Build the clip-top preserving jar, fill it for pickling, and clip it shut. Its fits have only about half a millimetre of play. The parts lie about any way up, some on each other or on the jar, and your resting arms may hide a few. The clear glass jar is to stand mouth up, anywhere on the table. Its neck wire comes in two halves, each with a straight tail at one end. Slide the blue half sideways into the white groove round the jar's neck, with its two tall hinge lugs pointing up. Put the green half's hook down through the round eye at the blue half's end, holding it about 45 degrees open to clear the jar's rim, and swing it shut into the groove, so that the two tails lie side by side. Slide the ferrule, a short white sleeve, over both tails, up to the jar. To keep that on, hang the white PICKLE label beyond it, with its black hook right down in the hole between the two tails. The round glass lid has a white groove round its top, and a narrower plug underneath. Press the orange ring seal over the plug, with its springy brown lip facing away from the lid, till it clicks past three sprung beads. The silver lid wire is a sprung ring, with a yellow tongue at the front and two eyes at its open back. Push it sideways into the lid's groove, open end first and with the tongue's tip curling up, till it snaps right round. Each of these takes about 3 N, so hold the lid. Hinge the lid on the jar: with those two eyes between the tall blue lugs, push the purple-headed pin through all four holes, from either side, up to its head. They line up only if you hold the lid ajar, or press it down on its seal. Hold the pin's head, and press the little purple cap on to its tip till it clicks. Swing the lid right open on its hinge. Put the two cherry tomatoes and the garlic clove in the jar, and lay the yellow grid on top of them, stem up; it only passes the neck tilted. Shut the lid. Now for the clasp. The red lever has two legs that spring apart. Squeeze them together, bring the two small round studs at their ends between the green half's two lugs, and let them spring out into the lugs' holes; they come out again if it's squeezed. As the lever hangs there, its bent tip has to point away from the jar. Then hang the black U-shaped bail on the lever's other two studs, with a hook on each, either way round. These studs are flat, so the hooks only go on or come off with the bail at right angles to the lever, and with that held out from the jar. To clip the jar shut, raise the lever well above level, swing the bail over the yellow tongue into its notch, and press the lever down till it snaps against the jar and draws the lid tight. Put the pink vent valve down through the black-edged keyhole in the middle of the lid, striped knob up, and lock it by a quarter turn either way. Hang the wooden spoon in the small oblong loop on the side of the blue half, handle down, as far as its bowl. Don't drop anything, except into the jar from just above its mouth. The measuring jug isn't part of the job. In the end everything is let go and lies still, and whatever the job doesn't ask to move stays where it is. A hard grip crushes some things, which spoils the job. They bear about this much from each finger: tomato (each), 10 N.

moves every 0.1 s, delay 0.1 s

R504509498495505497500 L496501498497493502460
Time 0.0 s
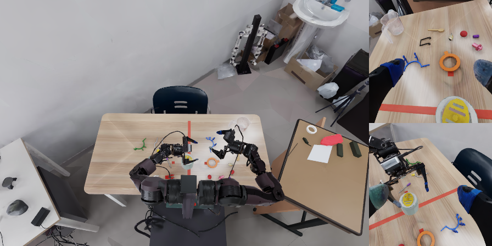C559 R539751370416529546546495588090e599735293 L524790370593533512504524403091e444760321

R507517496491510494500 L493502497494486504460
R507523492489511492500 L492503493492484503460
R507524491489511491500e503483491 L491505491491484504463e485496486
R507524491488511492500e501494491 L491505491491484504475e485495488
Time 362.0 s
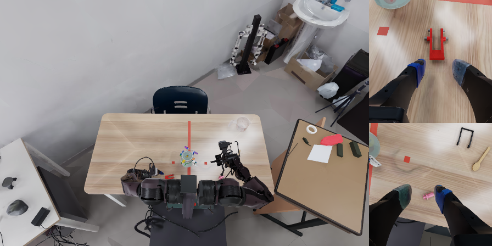C559 R557793360491591541597500523030e592750294 L472832342585552509511498401036e435759311

L509504503
L509503504
L507504503
L506504503
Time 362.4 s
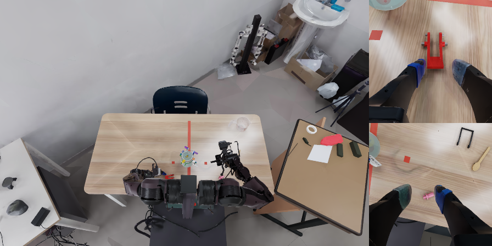C559 R557793360491591541597500523030e592750294 L475834342585552508511497401036e437760312

L506503504
L504502503
L502501503
L500500503500499501465
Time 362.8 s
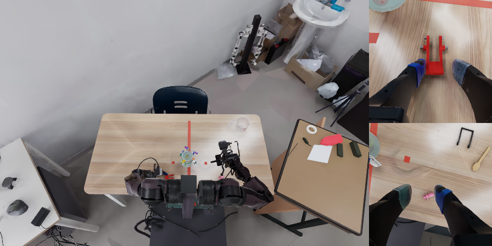C559 R557793360491591541597500523030e592750294 L477834342585551508511497401036e438761312

L499500503500499501465
L499501502500500501478
L500500501500500500488
L499500501500500500488
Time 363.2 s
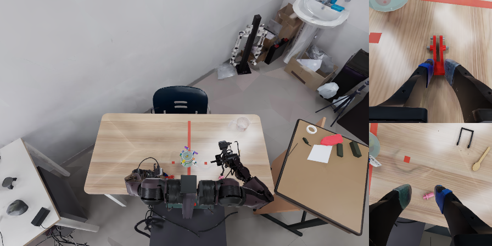C559 R557793360491591541597500523030e592750294 L477834343585552509512498401014e438761312

L499500501500500500488
hold
hold
hold
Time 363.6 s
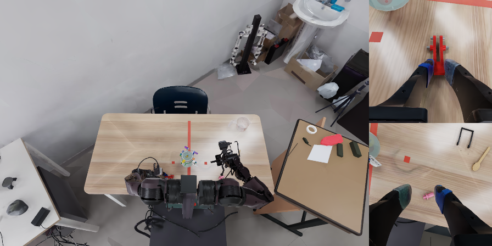C559 R557793360491591541597500523030e592750294 L477834343585552509512498401014e437760311

hold
L496486499
L491471499
L489473500
L493488499502491499490
L503495499503484497490
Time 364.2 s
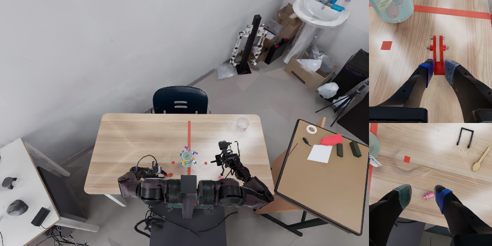C559 R557793360491591541597500523030e592750294 L474827345584552513516500401014e431756307

L512494496502482494490
L513496494501482494490
L512497495502482495490
L513497495502482494490
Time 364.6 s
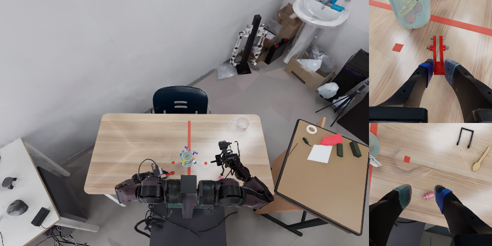C559 R557793360491591541597500523030e592750294 L480825345582544537540503408014e430756299

L514496496502482494490
L515496496502482494490e504504485
L517495496502482493490
L517496495501482493490
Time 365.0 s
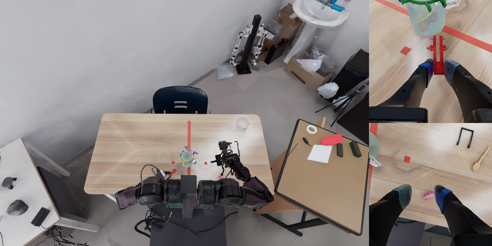C559 R557793360491591541597500523030e592750294 L484823346572536560562506422014e431758293

L517496496502482493490
L516496497502482493490
L511498497501489495490
L511496498501490495490
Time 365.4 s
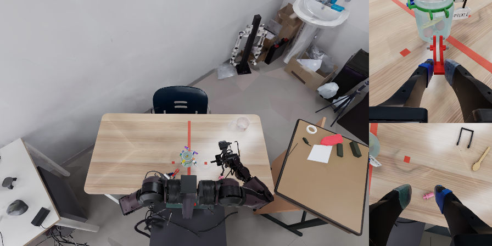C559 R557793360491591541597500523030e592750294 L489822345560530574577503436014e436761287

L508496501502488496490
L510495499502488495490
L508497499501493496490
L505498502500497497490
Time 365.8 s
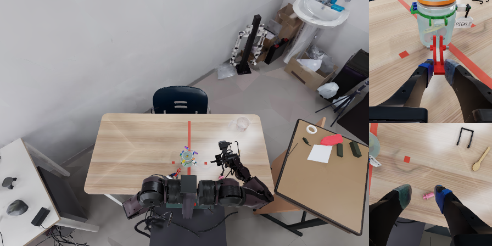C559 R557793360491591541597500523030e592750294 L492821345551526582585502447014e440764285

L503499505
L502499507
L502499507
L500499504
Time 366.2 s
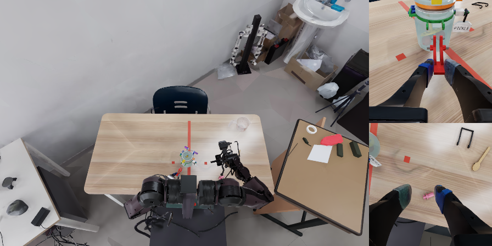C559 R557793360491591541597500523030e592750294 L494821347551525582585501447014e441765285

L499500502
hold
hold
hold
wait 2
